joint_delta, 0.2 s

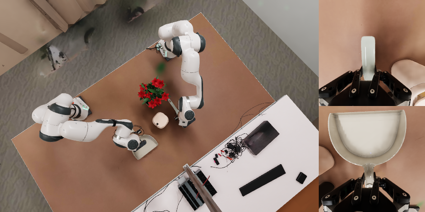R joints 15 23 18 -115 -2 127 33, 459 -215 102, -19 -2 -98, 1 -100 2, 33. L joints -21 35 -11 -100 5 128 -34, 550 208 74, -12 1 -99, 3 -100 -1, 39. Camera 542 -7 1472, -11 8 -99, 58 81 0

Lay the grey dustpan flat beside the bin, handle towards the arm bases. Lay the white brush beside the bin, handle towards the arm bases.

R496517505519517493487467 L505501495499495505512461
